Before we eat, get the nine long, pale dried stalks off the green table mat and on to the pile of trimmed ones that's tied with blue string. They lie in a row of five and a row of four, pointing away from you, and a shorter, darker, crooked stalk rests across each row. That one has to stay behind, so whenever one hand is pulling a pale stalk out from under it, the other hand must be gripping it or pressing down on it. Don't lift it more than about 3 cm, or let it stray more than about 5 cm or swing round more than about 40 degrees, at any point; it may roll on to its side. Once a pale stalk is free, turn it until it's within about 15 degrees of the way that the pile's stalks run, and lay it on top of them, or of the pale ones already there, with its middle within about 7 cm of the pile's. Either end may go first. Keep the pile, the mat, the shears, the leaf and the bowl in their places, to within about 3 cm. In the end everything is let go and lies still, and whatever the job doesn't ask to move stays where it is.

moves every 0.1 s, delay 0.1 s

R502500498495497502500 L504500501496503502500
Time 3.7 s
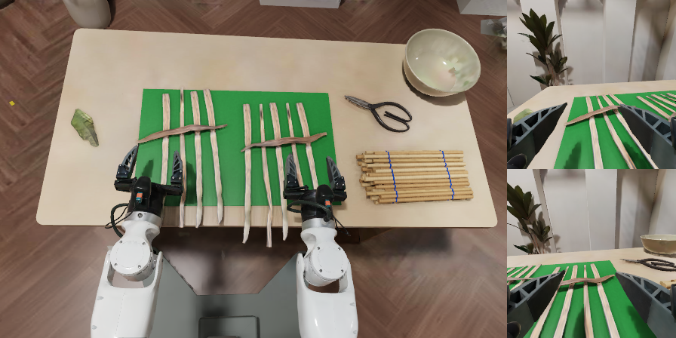C569 R548700339498513599600506501086e548676194 L455700338506512599600503494084e449675196

R503500497491494504500 L509500502492507504500
R508495495487491506500 L515495503489511508500
R509496493482488508500 L518494504485514510500
R512491493481487507500 L521492506484516510500
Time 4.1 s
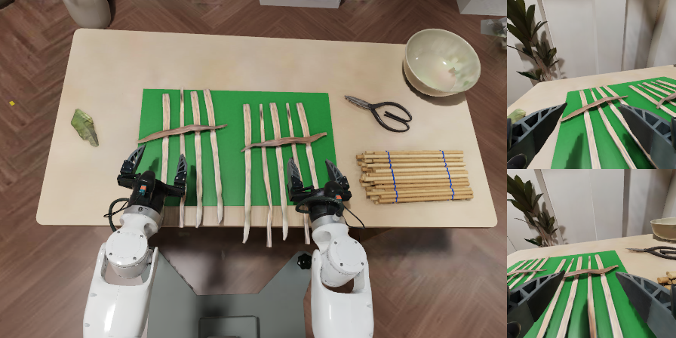C569 R548702337486530594598516509086e553676195 L459702338516528595598509481084e444676198

R513490495482487507500 L520490507485516510500
R513493494481488505495 L520490507485516511500
R514497493479489501495 L520491507484516511500
R513503492478492495485 L521490508484516511500
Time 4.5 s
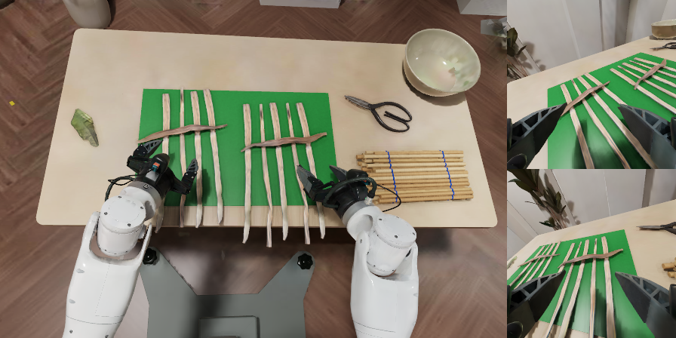C569 R551702332465554576593532520082e567674203 L468701338530554579589515456084e434676211

R513507493478495490488 L520490509485516511500
R512517487478496482479e590443539 L519491509485516511500
R515524483477498476484e572441547 L518493509484515512500
R518526481477499472477e550447553 L524493509483515510500e541494555
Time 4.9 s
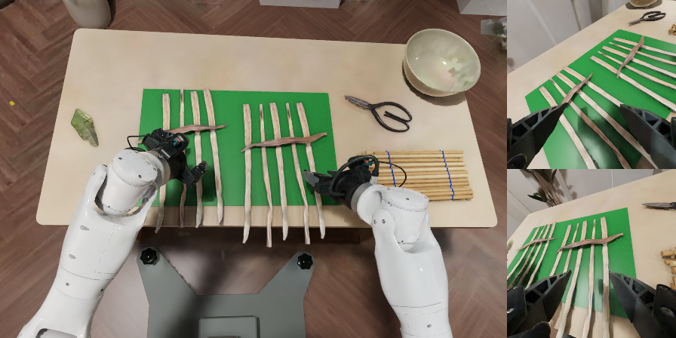C569 R552705329466575557594530517059e590664215 L475700339534576556573516434084e427672233

R520524482478500471485e528458555 L529495507480517510500e526482563
R517515490485500477485e511473545 L542498513484521509489e518473566
R510506498491499484492 L551500520491523507489
R504499503497500492495 L556510520499522502479
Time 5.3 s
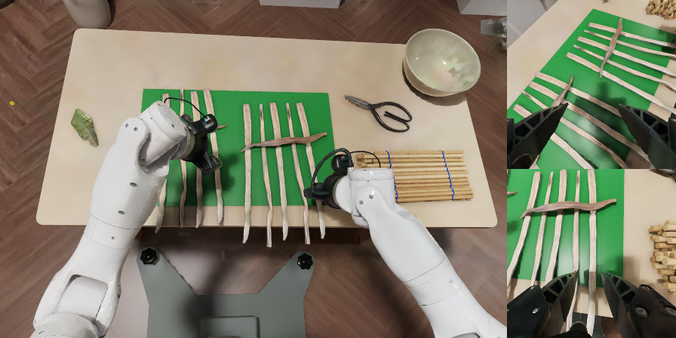C569 R557715321492594534599504512036e601651230 L488701342534589529552508415077e439667252

R498498503 L559515520505520497484
R498499501e509484508 L561521517509517493475
Re511480509 L559522517511514491483
R505496503 L546518512509510492483
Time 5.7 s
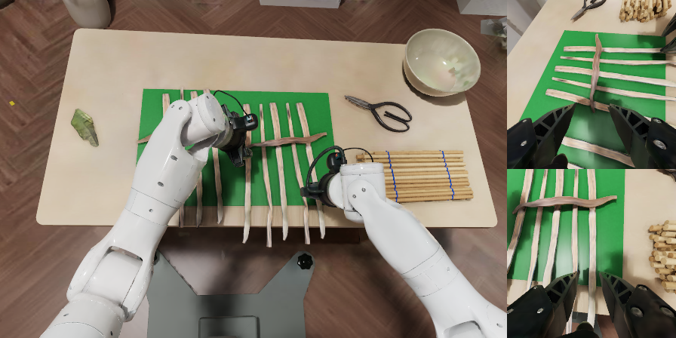C569 R556716321496595532599501512033e601649235 L512707350545585527528515405048e451663260

R503496503 L533514507506508494491
L516506505503504497495
Re506489505 L505501502
Re506489505 L501498501
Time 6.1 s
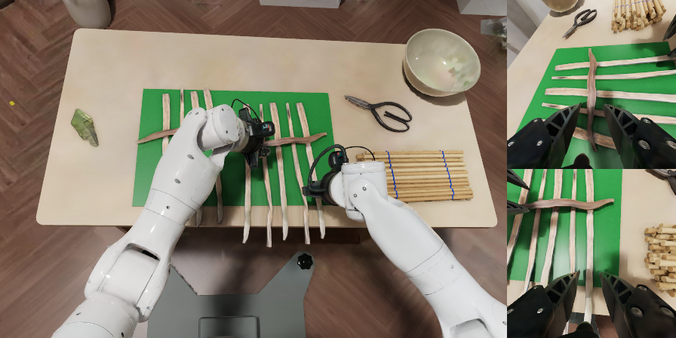C569 R557715321496595532599500512033e603647235 L523712352553580528520521404036e458662260

R503498502
hold
hold
hold
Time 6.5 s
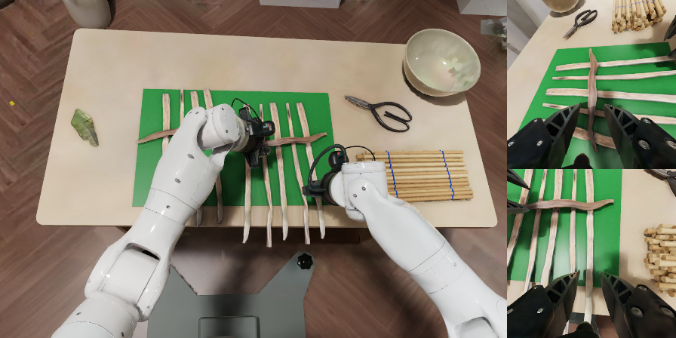C569 R557715322496594533599499512033e604645236 L523712352554579529520521404036e458662261

hold
hold
hold
hold
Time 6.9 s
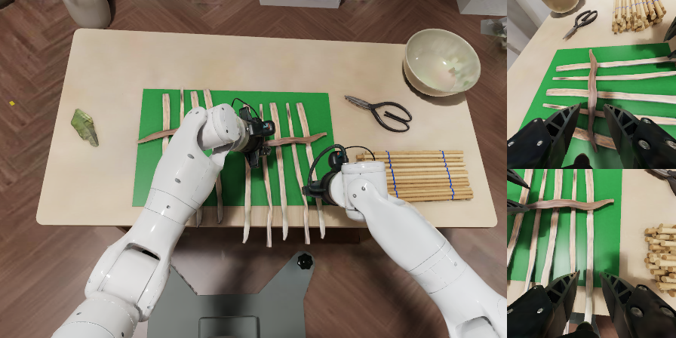C569 R557715322496594533599500512033e604644237 L523712352554579529520521404036e458661261

L506510504500499500500
L512520508
L514521507
L511516507500499500500
L506507504500499500464
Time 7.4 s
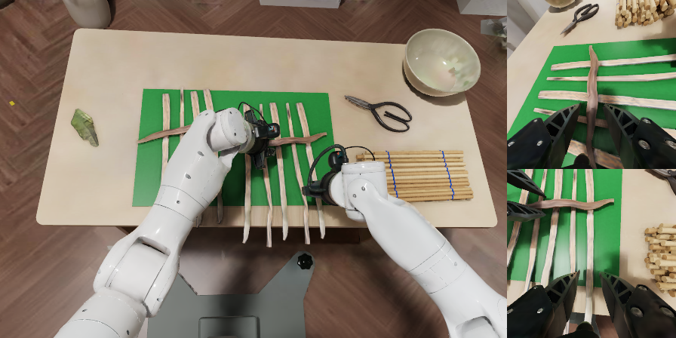C569 R557715322496594533599500512033e604644237 L527719355553579530522521405036e462659263

L502502501500500500464
L500499501500500500478
L500499501500500500484
L500499501500500500485
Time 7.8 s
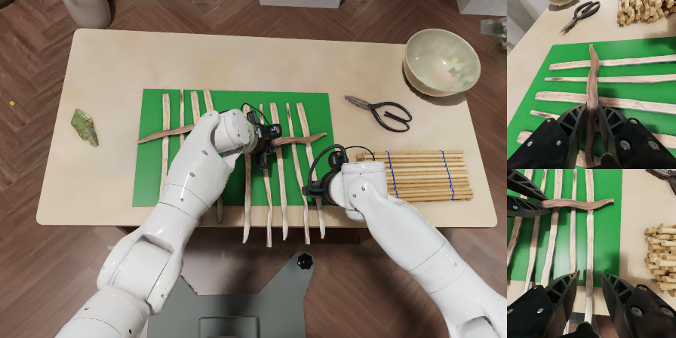C569 R557715322496594533599500512033e604645236 L528720355553579530522521405015e463658263

L500499501500500500485
L500500500
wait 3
R501511500500501500500 L500498500
R501521500500503500500 L500495500
R499524497 L500493500
R496519497e500496505 L499494500
R497510498499500501467e502493506 L498498500
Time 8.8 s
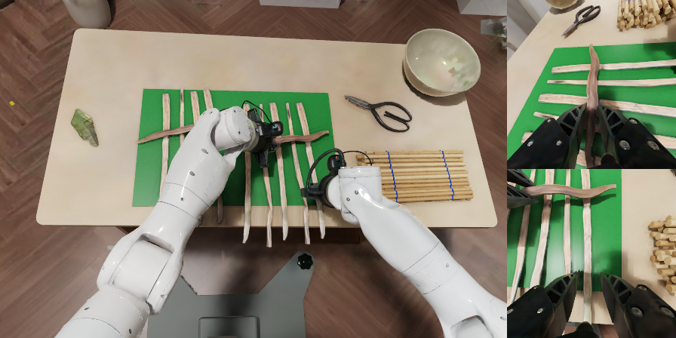C569 R557721322497594533600500509033e603646236 L529717355554579530522521405015e463658264

R502501502500500499467 L497501500
R503498503500500499481 L497502500
R500500500500500500486 L498502500
R499500500500500500486 L498502499
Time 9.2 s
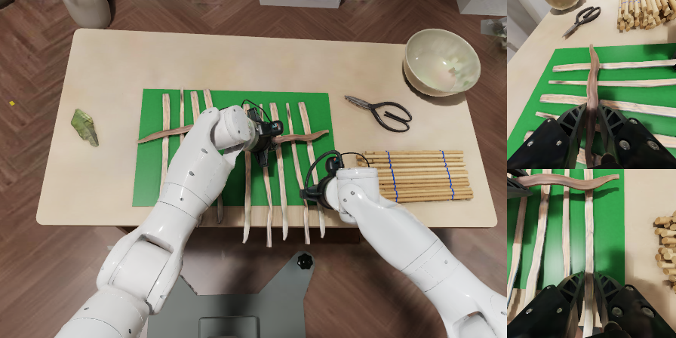C569 R557723322497595532600500509014e604644238 L529717356554579530522521405015e463658263

R499500500500500500486 L498502499
L498501500
L499501500
hold
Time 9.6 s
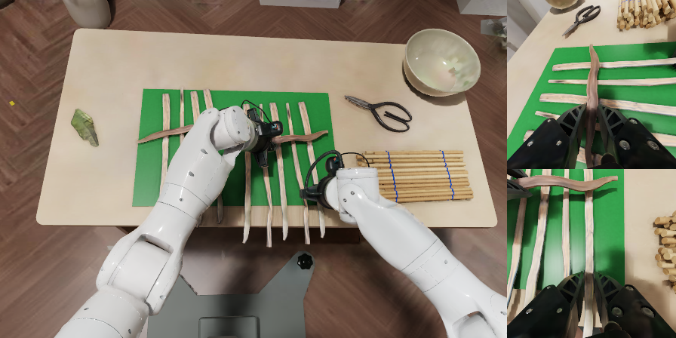C569 R557723322497595532600500509014e604644237 L528717355553579530522521405015e463658263

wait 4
R502498486
R504496472
R512499456
R517501448
R522503444
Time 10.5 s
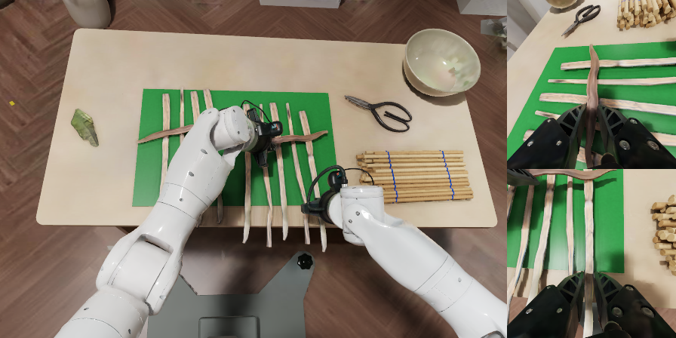C569 R558721310496594533600501509014e609639230 L528717355553579530522521405015e463658263

R525502445
R528500449
R529498452
R535484471
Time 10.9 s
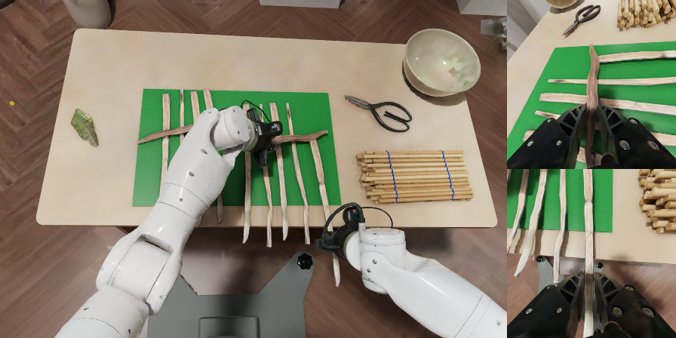C569 R565721291496594534600501509014e617623218 L528717355553579530522521405015e463658263

R541472488499501498490
R545468510501512498490
R545472520501520498490
R534484525501524498490
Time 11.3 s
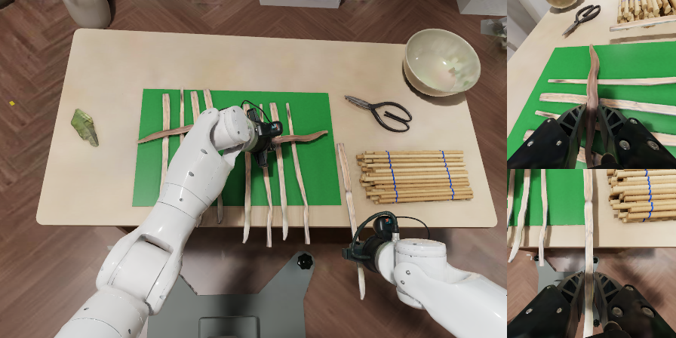C569 R579712286499595531600501499014e620607213 L528717355553579530522521405015e463658263

R526493526501526498490
R515499524501526501490
R514499525502526501490
R515499525501526500490
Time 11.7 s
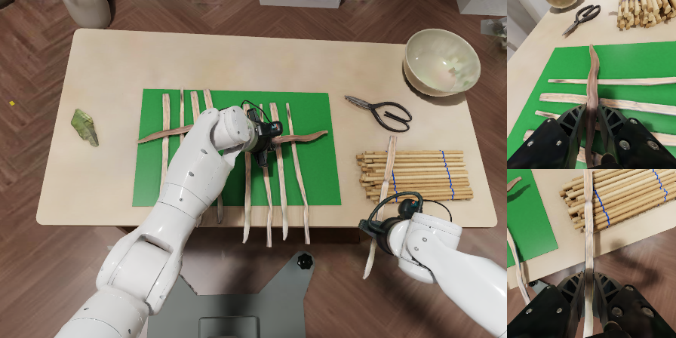C569 R590709295513595529593499462014e619612216 L528717355553579530522521405015e463658263

R515499524501526501490
R514499525502526501490
R515499524501526500490
R513500524501526501490
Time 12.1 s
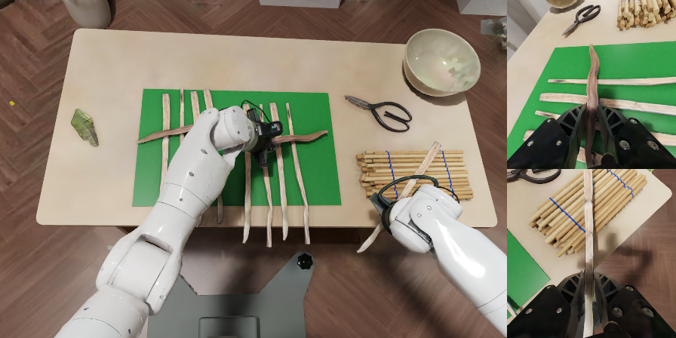C569 R597709303524595523572499431014e617623222 L528717355553579530522521405015e463658263

R513499525501526501490
R514499525501526501490
R513499526502526501490
R514499525501526500490
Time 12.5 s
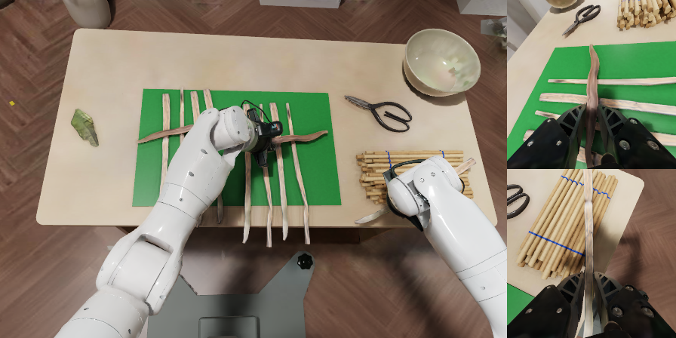C569 R604709311530595513541499409014e612633231 L528717355553579530522521405015e463658263

R514499524501526501490
R511501522501523501490e490494530
R512501519501519500490e491491526
R508504514501510499490
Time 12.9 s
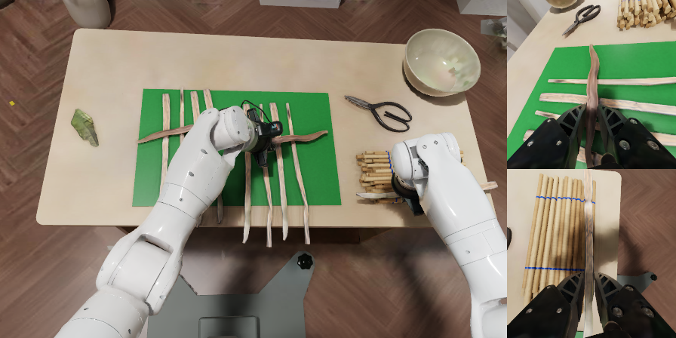C569 R609711318532595502508499400014e607636241 L528717355553579530522521405015e463658263

R503510507501503499490
R500510501
R501505498e502497500
R502501499e502495500
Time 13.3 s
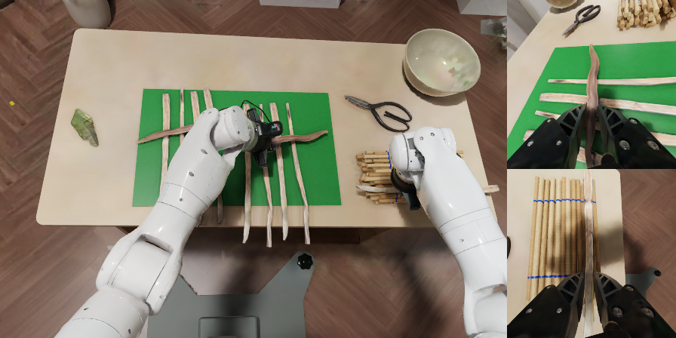C569 R610713320532595501503500400014e605636245 L528717355553579530522521405015e463658263

R504498500
R503499501
R503500500
R502500500
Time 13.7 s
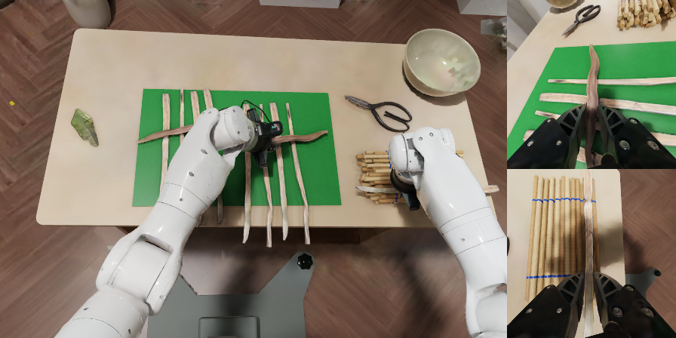C569 R610713320533595501503500400014e606635245 L528717355553579530522521405015e463658263

R502500500
hold
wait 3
R500500500500500500514
R500500500500500500508
